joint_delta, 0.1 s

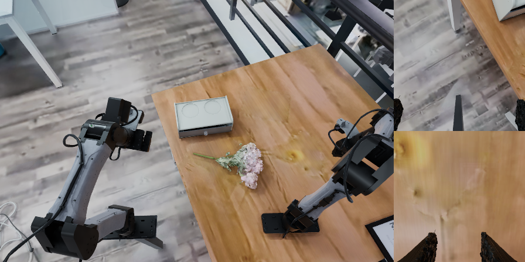R joints -48 103 82 -73 -12 -68, 235 -507 114, 11 19 -98, 32 -93 -15, 38. L joints -11 68 70 -68 1 0, 256 245 220, 39 -9 -91, -22 -98 1, 94. Camera -143 29 952, 51 0 -86, -2 -100 -2

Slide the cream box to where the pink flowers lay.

R569461479529513615500
